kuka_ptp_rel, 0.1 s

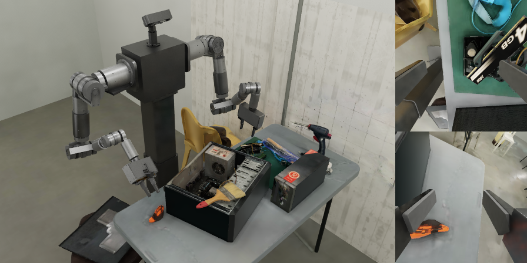R joints 91 -80 -83 -126 10 74 -21, 442 -366 196, 80 -4 -60, 20 -93 32, 52. L joints -102 -91 111 -123 -11 141 -120, 342 377 138, -13 -2 -99, 99 3 -13, 79. Camera 1502 -1046 1374, -61 55 -56, 67 74 0

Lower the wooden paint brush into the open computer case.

R: PTP_REL {A1 7.52, A2 -1.64, A3 -2.78, A4 3.04, A5 -2.72, A6 7.75, A7 -3.99}
R: GRIP(50.8)
L: GRIP(80.0)
